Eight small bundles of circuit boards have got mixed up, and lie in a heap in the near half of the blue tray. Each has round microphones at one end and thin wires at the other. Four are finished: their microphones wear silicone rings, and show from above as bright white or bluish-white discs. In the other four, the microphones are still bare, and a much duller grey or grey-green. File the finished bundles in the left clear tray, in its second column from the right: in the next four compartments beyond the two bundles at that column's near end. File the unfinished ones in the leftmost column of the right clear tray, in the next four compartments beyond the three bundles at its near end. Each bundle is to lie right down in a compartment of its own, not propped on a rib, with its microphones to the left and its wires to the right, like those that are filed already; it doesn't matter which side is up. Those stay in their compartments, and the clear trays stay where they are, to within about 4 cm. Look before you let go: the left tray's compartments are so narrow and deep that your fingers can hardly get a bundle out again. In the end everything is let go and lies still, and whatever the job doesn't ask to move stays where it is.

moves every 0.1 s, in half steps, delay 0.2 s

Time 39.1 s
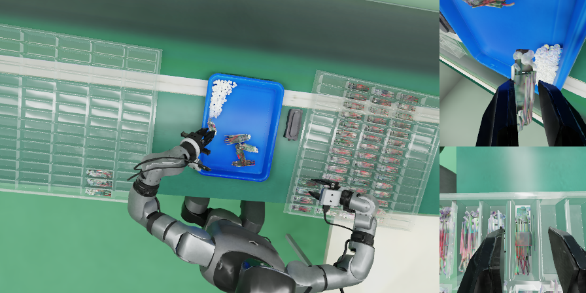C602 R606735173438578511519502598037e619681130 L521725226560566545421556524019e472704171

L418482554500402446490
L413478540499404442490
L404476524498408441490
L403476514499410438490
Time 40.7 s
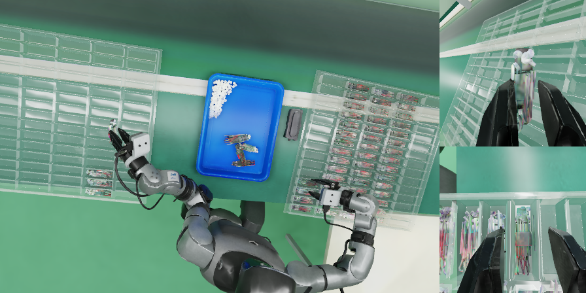C602 R606735173438578511520502598037e619681130 L450714224440541569572564526019e510720173

L411522404522414463490
L417530403524414463490
L435552411524416456490e447458544
L449564423526418451490e439450541
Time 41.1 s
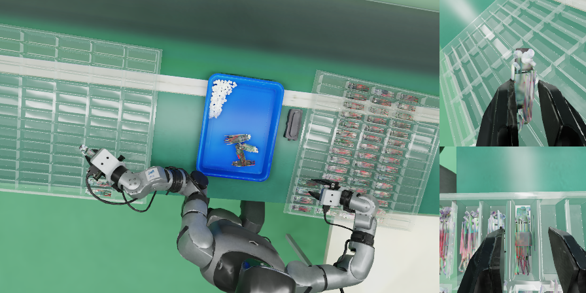C602 R606735173438578511520502598037e619681130 L432717207422550537558538572019e506714185

L485570461521438444490
L511568489518454441490
L524548508508478454490
L524526512503490469490
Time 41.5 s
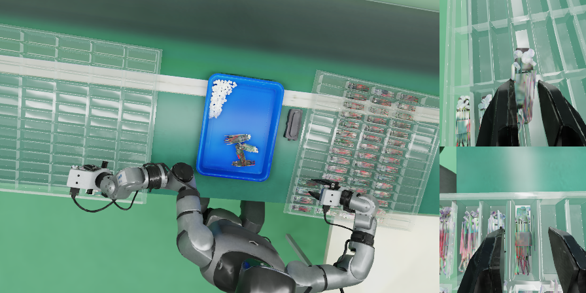C602 R606735173438578511520502598037e619681130 L425730195432572511524508597019e496705193

L510502509496500489490e497476514
L496486501493502503490e502482512
L485478495489504511490
L482476492490502513490
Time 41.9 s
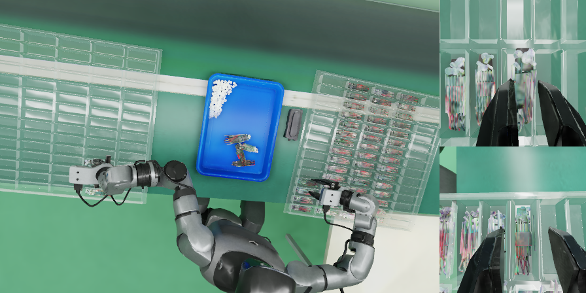C602 R606735173438578511520502598037e619681130 L431738197450586512516496599019e493699196

L484476491490502513490
L484476491489502511490
L486476497493504509490
L492486501498502505490
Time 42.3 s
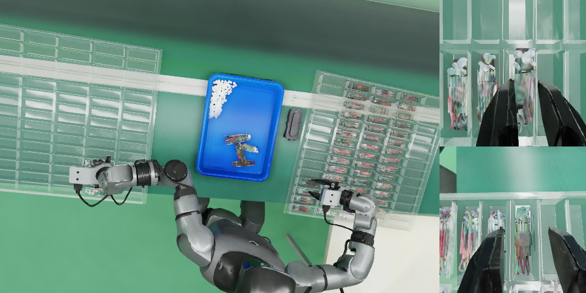C602 R606735173438578511520502598037e619681130 L431737196449585510516498599019e494698197

L494492502
L498496501
hold
hold
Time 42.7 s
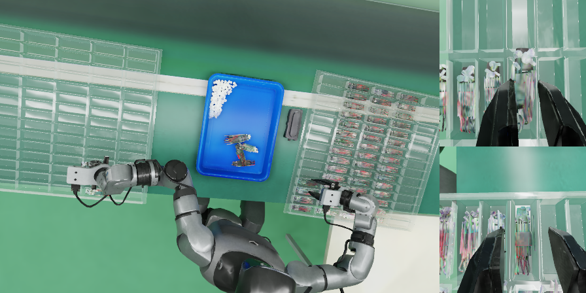C602 R606735173438578511520502598037e619681130 L429735196446584508517501599019e493698197

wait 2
L501506502
L503514501500500496490
L504520500
L504526500
